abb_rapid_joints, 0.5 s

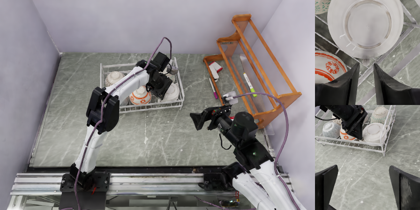R joints 26 29 32 -15 -4 14, 226 -172 250, 85 48 -20, 43 -87 -24, 91. L joints -36 131 117 -53 9 4, 394 -16 104, 22 -37 -90, -68 -72 13, 26. Camera -181 36 967, 52 -4 -85, -1 -100 4
T_ROB_R: MoveAbsJ [25.8,28.9,31.8,-14.6,-3.8,13.8], vmax, fine, tool0;
T_ROB_R: g_MoveTo 91.4;
T_ROB_L: MoveAbsJ [-35.7,130.6,117.4,-53.5,9.3,3.7], vmax, fine, tool0;
T_ROB_L: g_MoveTo 26.1;

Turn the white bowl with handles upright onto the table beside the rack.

T_ROB_L: MoveAbsJ [-36.4,130.8,112.2,-48.4,7.1,7.6], vmax, fine, tool0;
T_ROB_L: g_MoveTo 25.3;
